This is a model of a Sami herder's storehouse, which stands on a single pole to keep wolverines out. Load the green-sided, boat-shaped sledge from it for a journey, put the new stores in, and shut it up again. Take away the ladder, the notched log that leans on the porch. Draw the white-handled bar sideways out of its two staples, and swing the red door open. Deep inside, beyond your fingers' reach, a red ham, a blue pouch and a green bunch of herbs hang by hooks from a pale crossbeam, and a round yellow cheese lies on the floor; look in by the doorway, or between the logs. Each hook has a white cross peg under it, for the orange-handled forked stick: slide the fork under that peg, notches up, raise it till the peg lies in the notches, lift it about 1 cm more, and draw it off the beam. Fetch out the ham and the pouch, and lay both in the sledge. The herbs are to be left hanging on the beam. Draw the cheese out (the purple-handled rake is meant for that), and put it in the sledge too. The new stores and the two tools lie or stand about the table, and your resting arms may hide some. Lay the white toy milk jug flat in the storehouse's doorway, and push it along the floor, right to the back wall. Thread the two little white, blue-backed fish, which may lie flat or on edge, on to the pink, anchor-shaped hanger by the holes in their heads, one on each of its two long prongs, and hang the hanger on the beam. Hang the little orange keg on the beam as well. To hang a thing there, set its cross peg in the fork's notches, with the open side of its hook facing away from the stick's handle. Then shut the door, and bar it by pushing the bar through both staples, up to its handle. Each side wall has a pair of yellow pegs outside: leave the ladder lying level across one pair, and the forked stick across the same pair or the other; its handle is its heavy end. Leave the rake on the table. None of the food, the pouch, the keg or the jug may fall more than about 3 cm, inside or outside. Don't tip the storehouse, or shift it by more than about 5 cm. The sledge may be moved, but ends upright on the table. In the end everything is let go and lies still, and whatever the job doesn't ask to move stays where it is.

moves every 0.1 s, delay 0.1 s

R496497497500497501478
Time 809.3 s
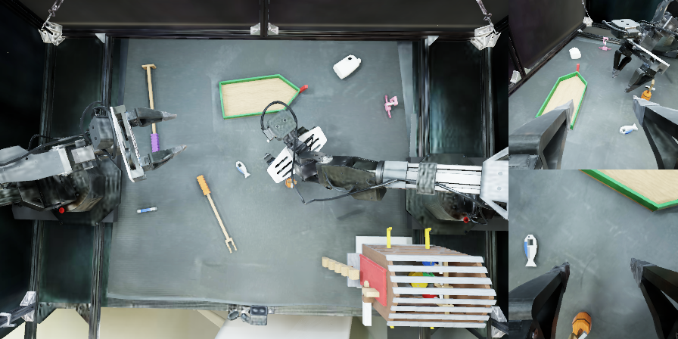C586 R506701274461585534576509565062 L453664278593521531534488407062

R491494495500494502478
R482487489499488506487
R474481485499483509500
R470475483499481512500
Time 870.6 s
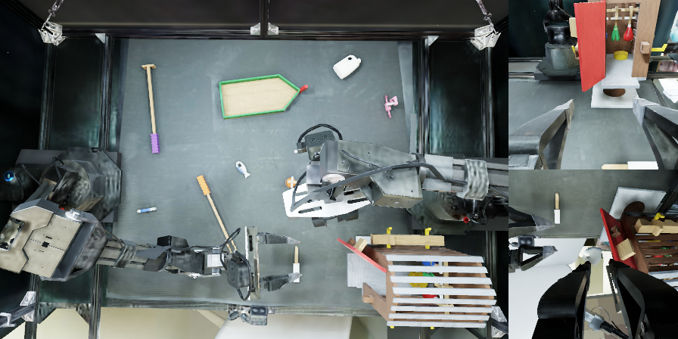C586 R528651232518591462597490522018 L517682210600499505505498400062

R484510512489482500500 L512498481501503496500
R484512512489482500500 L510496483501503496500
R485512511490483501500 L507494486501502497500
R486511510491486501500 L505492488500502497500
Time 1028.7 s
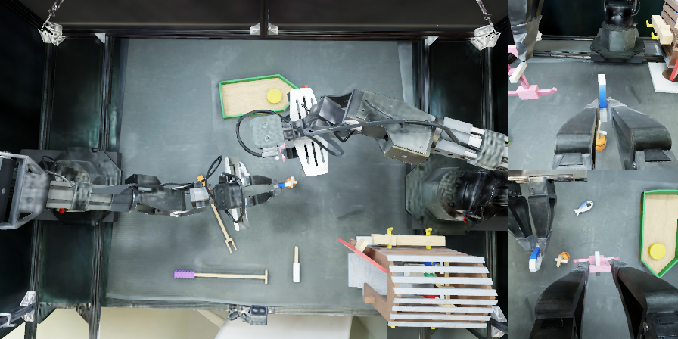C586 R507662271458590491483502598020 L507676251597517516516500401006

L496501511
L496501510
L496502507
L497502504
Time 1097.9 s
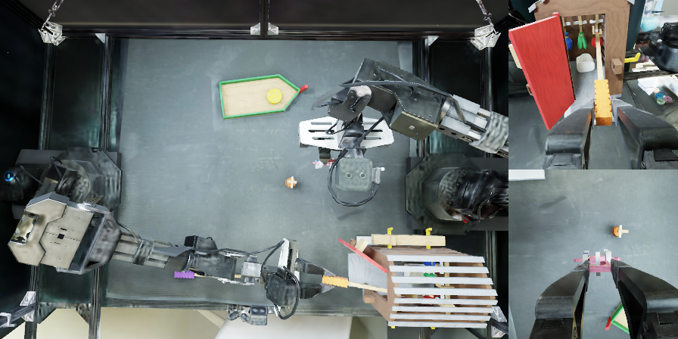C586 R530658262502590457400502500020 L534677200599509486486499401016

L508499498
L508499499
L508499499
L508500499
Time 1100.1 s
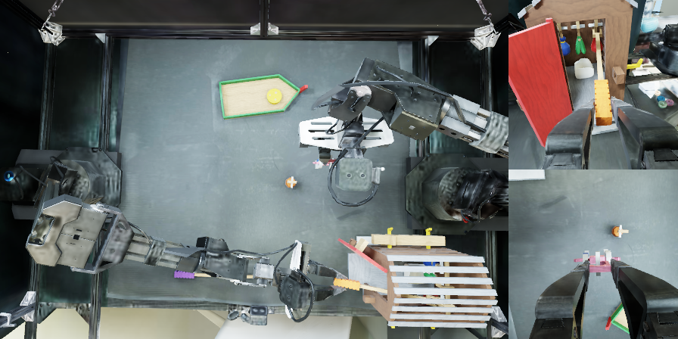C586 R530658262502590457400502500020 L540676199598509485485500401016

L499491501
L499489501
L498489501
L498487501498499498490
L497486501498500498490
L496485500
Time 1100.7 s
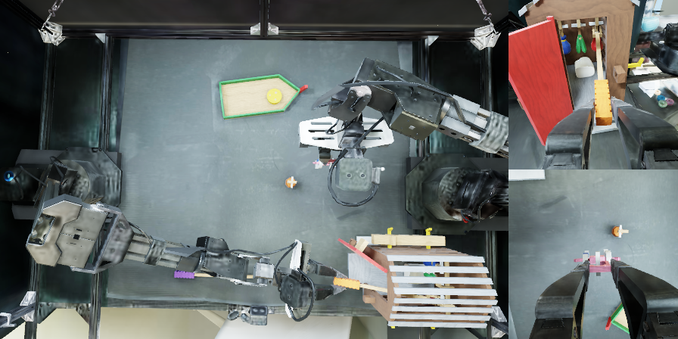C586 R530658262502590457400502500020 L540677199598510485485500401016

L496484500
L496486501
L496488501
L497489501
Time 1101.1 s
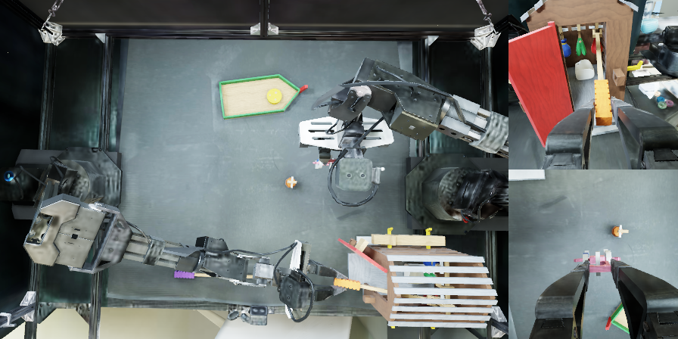C586 R530658262502590457400502500020 L540675199598509485485500401016

L497489501
L497489501
L497489501
L497489501
L497489501
L498491501
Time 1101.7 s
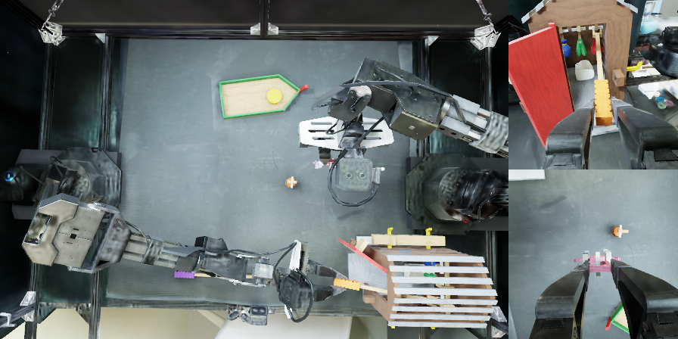C586 R530658262502590457400502500020 L539675199598509485485499401016

L499494500
L499497500
hold
hold
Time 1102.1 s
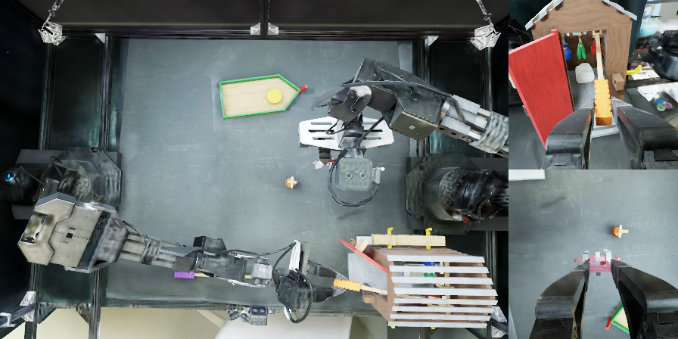C586 R530658262502590457400502500020 L539673199599508485485499401016

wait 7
L500499500
L500497500500500499490
L500498500
hold
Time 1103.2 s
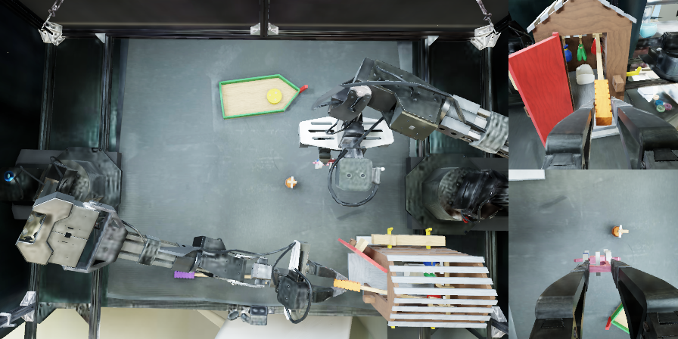C586 R530658262502590457400502500020 L539672200599507485485499401016

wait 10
L498500500
L497500500
L496498500
L495498500
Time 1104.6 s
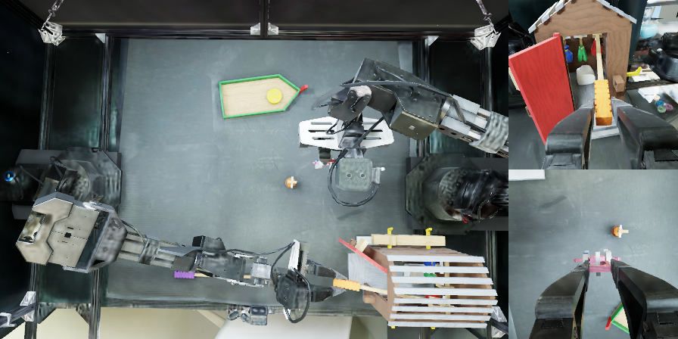C586 R530658262502590457400502500020 L539672200599507485485499401016

L494497501
L494497500500500501490
L494498500
L494499500
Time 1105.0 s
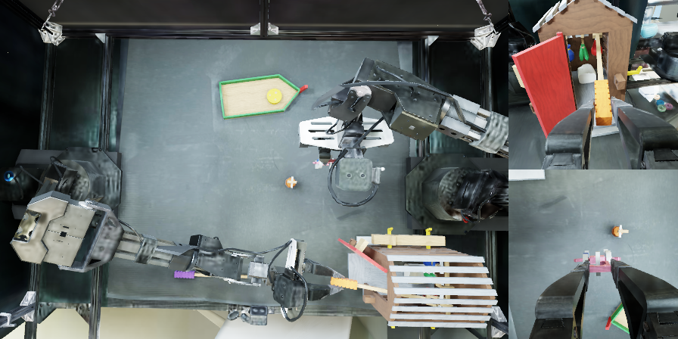C586 R530658262502590457400502500020 L537672201599507485485499401016

L494499500
L494499499500501502490
L494501499
L493501498
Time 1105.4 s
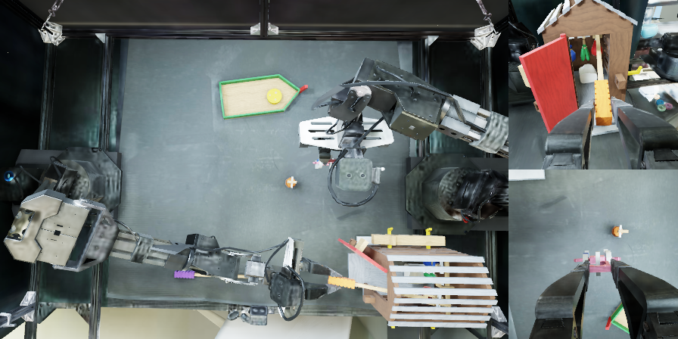C586 R530658262502590457400502500020 L536671201599507486486499401016

L495502499
L497503497
L498502498
L498503498
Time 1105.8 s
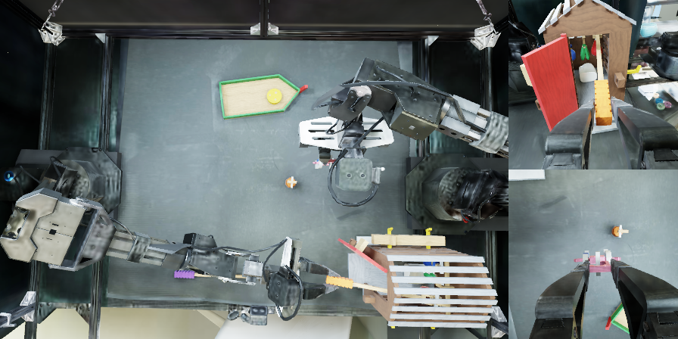C586 R530658262502590457400502500020 L535671201599508485485499401016

L498503498
L498502498
L498502497
L499501497
L499503497
L499501497
L499503497
L499502497
L499501497
L499502497
L499502498
L499502497
L499501497
hold
L499501498
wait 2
L497501499
L494503499
L487504500500499500490
L482504501
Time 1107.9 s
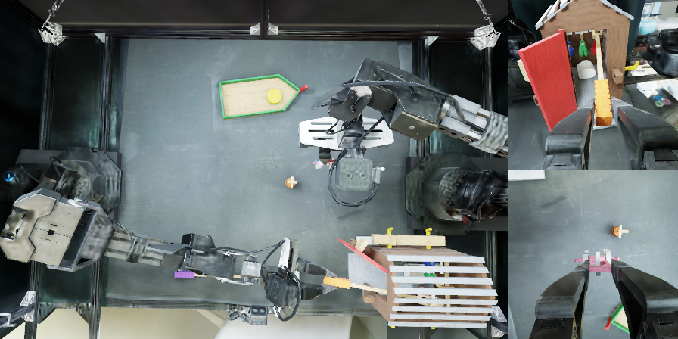C586 R530658262502590457400502500020 L534672201598509485485499401016

L477505503500498499490
L475507506
L471508509
L469510512
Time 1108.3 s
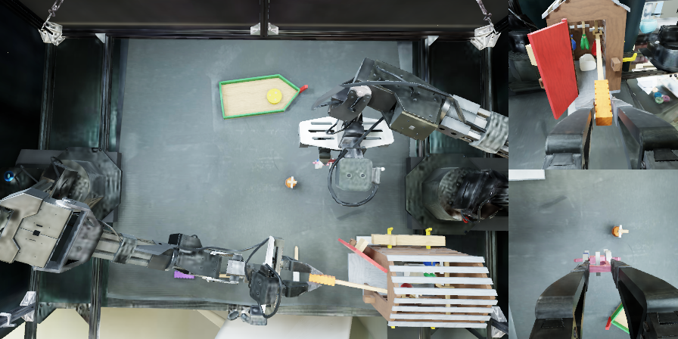C586 R530658262502590457400502500020 L525674202599508487487499401016

L465509510
L463507508
L459506504
L457504503
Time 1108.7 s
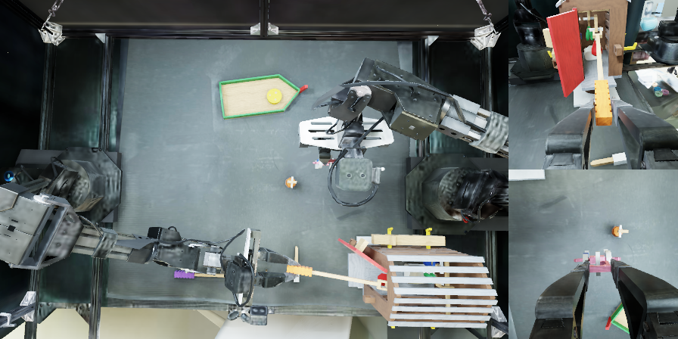C586 R530658262502590457400502500020 L513676206599508487487499401016

L468506502
L469505502
L465507503
L470507502
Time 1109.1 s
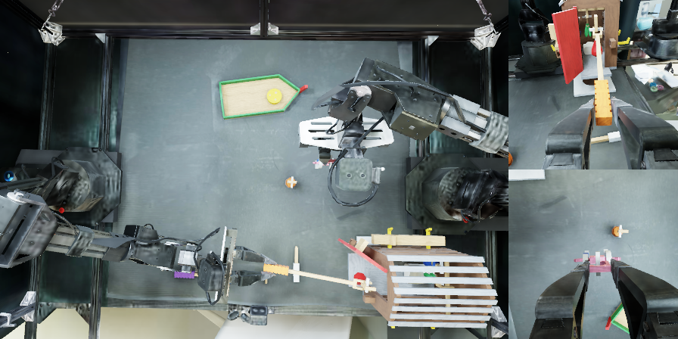C586 R530658262502590457400502500020 L501675207599507487487499401016

L470505507
L466505513
L475505511
L479503517
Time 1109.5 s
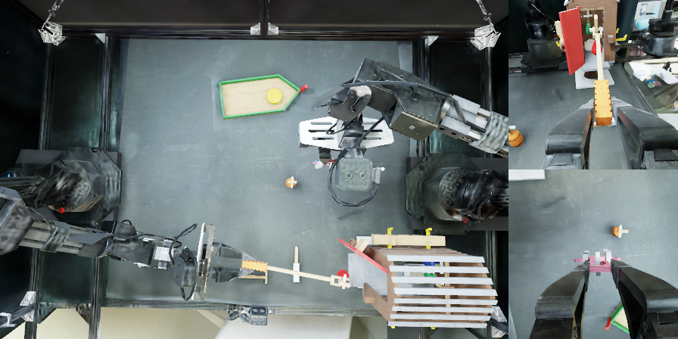C586 R530658262502590457400502500020 L490674209599507487487499401016

L479502527
L481502529
L483502535501498502490
L483503536501498502490
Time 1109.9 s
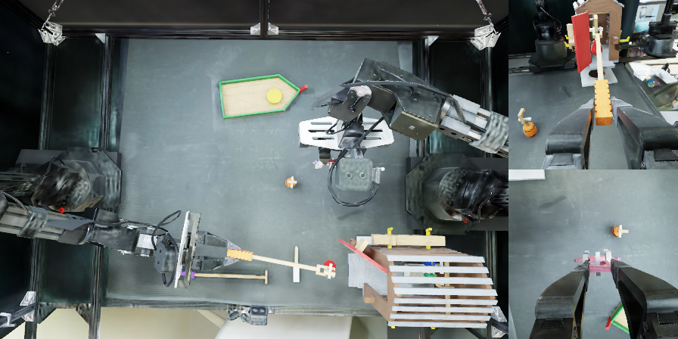C586 R530658262502590457400502500020 L484671215599506486486499401016

L483502537502498502490
L483503538502498503490
L482503538502499503490
L483503536501499503490
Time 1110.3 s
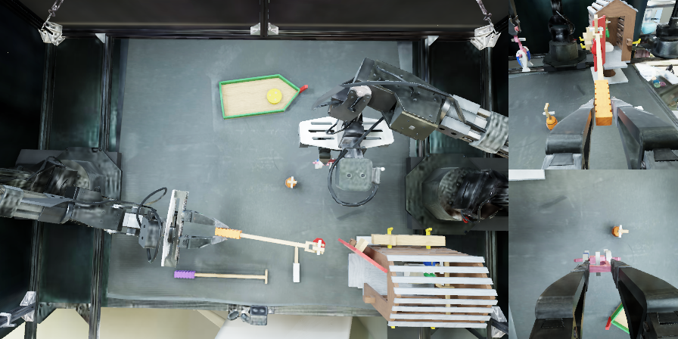C586 R530658262502590457400502500020 L478668226599505487488499401016

L482504536502499503490
L482504536502499504490
L484506533502499504490
L484507533502499504490
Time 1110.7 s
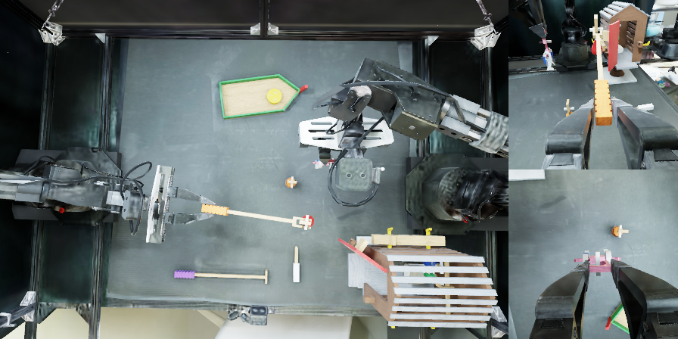C586 R530658262502590457400502500020 L471664238599504488488498401016

L483507534502499504490
L487509527502498505490
L487510529502498506490
L484512528501499507490
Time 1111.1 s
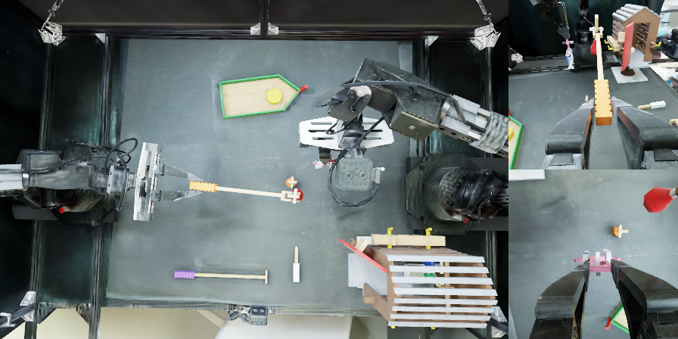C586 R530658262502590457400502500020 L465661250599504489489499401016

L481514539501496509490
L479516539501495511490
L478518538501495512490
L478517538501496512490
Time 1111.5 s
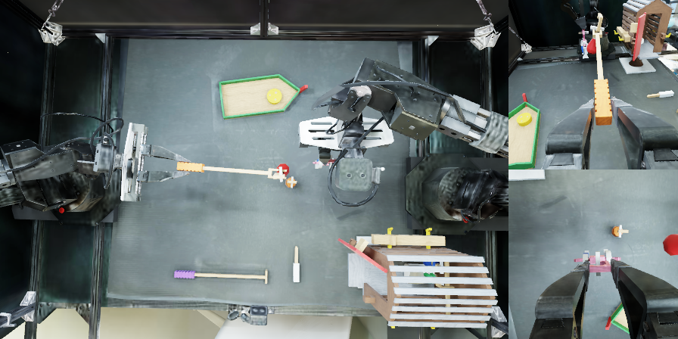C586 R530658262502590457400502500020 L458662261599510493493499400016

L487513526500497509490
L488511527499497509490
L486512529498497510490
L487510531498496508490
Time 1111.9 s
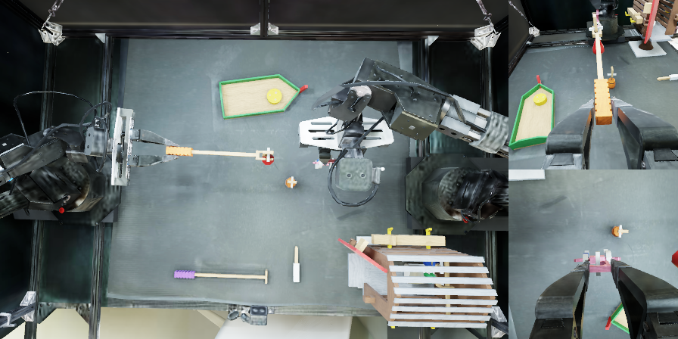C586 R530658262502590457400502500020 L452665269598520496496500400016

L485510533498495508490
L484510534497496509490
L483510536496495509490
L481509538496495508490
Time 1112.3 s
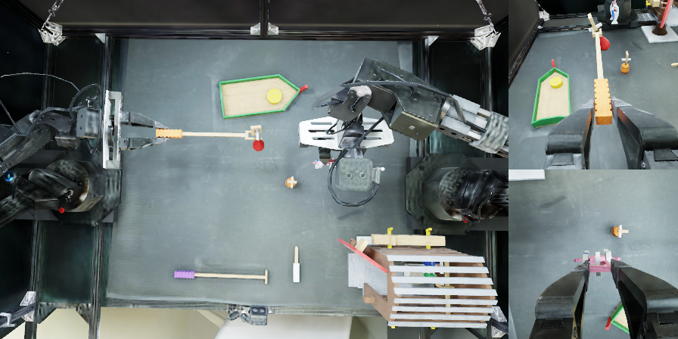C586 R530658262502590457400502500020 L445666279596528500500501400016

L480509539496495508490
L480508538496495508490
L479509539496494508490
L478509540496494508490
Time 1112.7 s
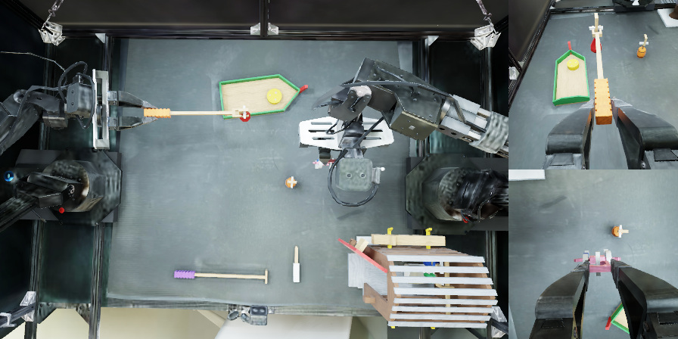C586 R530658262502590457400502500020 L438668290593537505505501400016

L479508540496494507490
L480510539496494507490
L482512536496495507490
L486512530496496505490
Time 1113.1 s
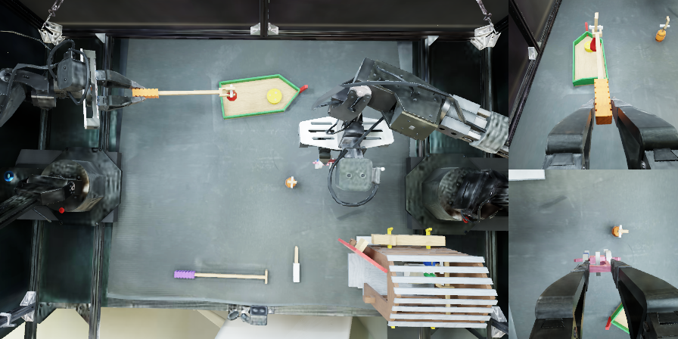C586 R530658262502590457400502500020 L431669301588546509509502400016

L494516523496497503490
L500519516496497501490
L502520513497497501490
L504518510497498500490
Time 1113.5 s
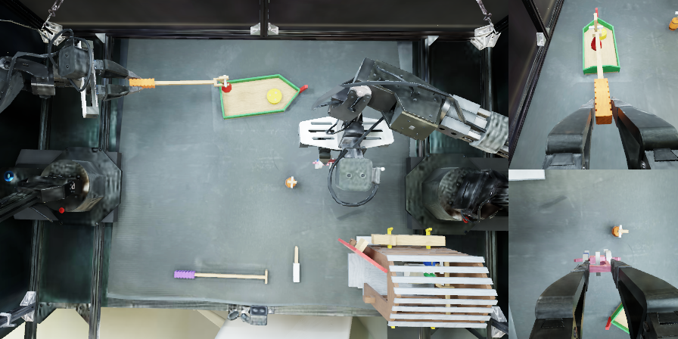C586 R530658262502590457400502500020 L428673307586550511512502401016

L505517506496499500490
L505517503496499500490
L505517503496499500490
L504517502495499499490
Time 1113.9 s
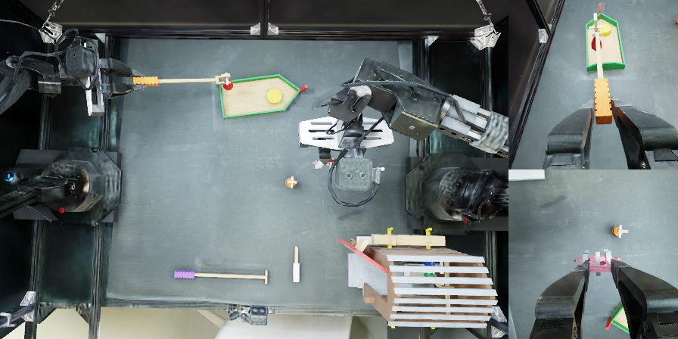C586 R530658262502590457400502500020 L429676308585551512512503401016

L504518502495499499490
L503516502495498500490
L503512502496498500490
L503510501496499499490
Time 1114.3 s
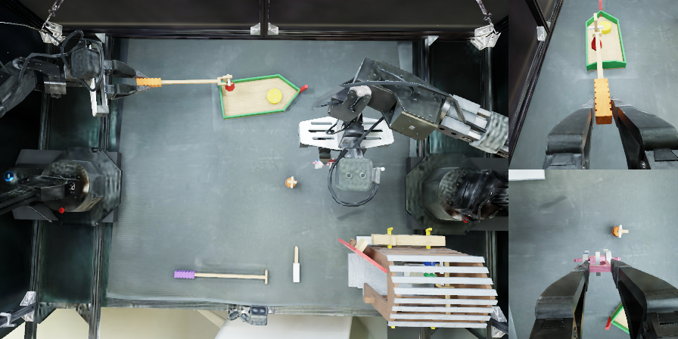C586 R530658262502590457400502500020 L430678309585551512512503401016

L502510501496499499490
L501509501496499499490
L501509501495498499490
L501509501495498500490
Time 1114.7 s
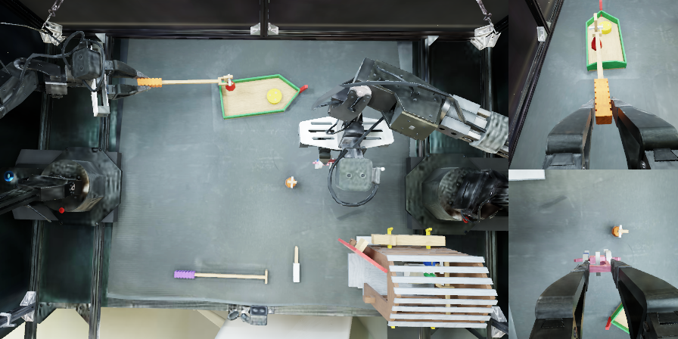C586 R530658262502590457400502500020 L430678309585551512512503401016

L502509501495499499490
L501509501496499499490
L501509501496499499490
L501509501495499499490
L501508501495499500490
L501509501495499500490
L501508502496499500490
